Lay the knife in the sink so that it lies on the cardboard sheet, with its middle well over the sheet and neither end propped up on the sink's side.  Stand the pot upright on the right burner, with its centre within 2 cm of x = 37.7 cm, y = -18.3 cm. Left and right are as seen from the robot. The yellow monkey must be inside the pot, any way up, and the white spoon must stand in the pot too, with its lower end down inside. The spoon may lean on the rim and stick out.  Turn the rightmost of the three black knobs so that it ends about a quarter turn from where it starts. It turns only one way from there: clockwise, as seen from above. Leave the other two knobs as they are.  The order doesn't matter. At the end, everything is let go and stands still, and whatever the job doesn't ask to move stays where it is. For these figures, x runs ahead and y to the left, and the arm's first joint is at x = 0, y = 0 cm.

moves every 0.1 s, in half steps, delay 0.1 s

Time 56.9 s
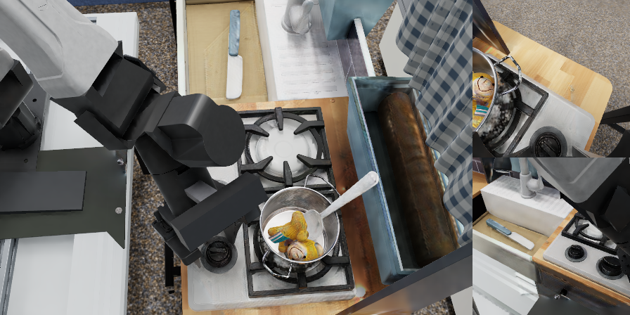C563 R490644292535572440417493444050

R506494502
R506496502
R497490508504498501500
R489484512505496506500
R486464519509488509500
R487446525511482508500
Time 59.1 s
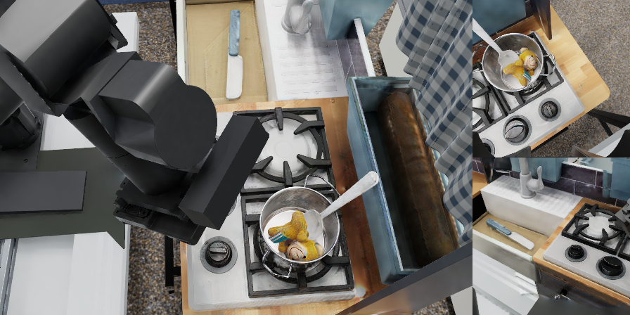C563 R483620295542586472453494412050

R502492501
hold
hold
hold
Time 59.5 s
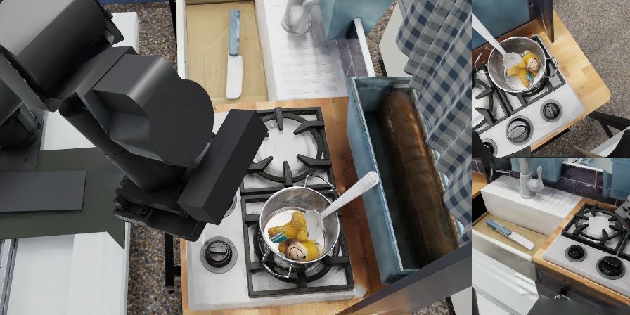C563 R483618295544586473454495411050

hold
hold
hold
hold
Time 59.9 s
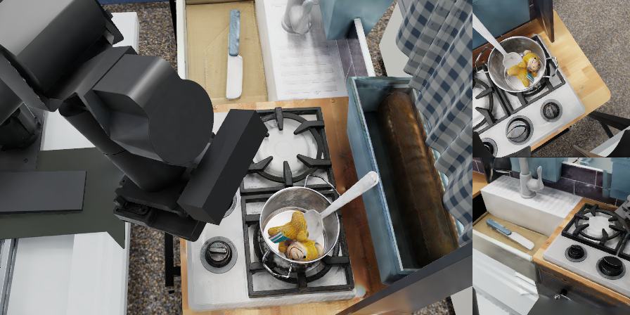C563 R483618295544586473454495411050

hold
hold
hold
hold
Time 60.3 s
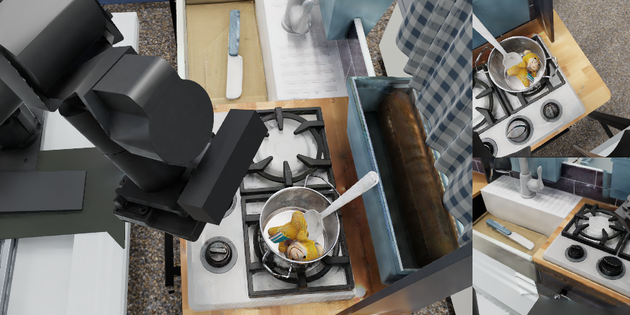C563 R483618295544586473454495411050

hold
hold
hold
